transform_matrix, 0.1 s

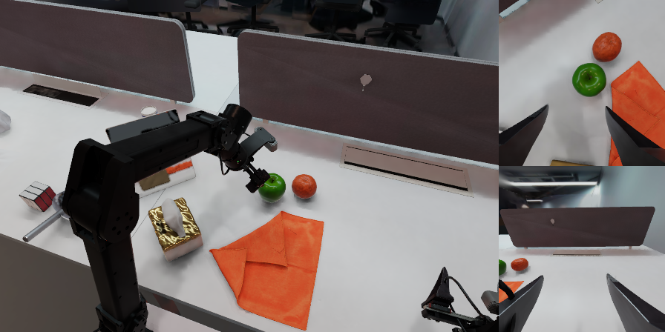R 246 -296 180, 100 2 3, 2 -100 1, 88. L 428 170 117, 39 -28 -88, -62 -79 -2, 87. Camera -72 19 697, 66 21 -73, 30 -95 0
right matrix: -0.026 0.019 0.999 0.246 0.006 -1.000 0.019 -0.296 1.000 0.006 0.026 0.180; gripper: 0.088
left matrix: 0.685 -0.616 0.390 0.428 -0.547 -0.787 -0.283 0.170 0.481 -0.019 -0.876 0.117; gripper: 0.087

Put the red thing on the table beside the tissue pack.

right matrix: -0.027 0.020 0.999 0.246 0.006 -1.000 0.020 -0.296 1.000 0.006 0.027 0.180
left matrix: 0.606 -0.714 0.350 0.447 -0.638 -0.699 -0.323 0.136 0.475 -0.027 -0.879 0.120
